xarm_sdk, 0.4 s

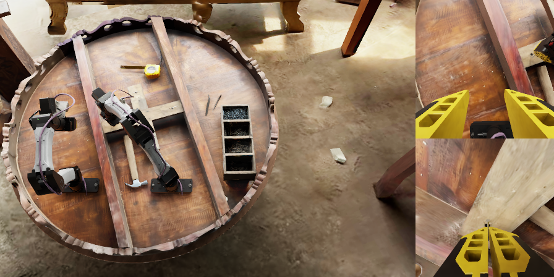R 311 78 86, 10 15 -98, -65 -74 -17, 1. L 224 249 221, 45 0 -89, -1 -100 0, 49. Camera -576 -398 1670, 45 0 -89, 0 -100 0
right.set_servo_cartesian([311.3, 78.5, 85.6, -170.0, 1.4, -40.7])
right.set_gripper_position(9)
left.set_servo_cartesian([223.5, 249.4, 220.7, -179.9, -26.8, -0.5])
left.set_gripper_position(446)

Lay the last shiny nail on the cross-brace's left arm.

right.set_servo_cartesian([310.9, 76.2, 75.7, -170.9, 0.2, -41.3])
right.set_gripper_position(0)
left.set_servo_cartesian([223.7, 249.5, 220.7, -179.9, -26.8, -0.6])
left.set_gripper_position(447)
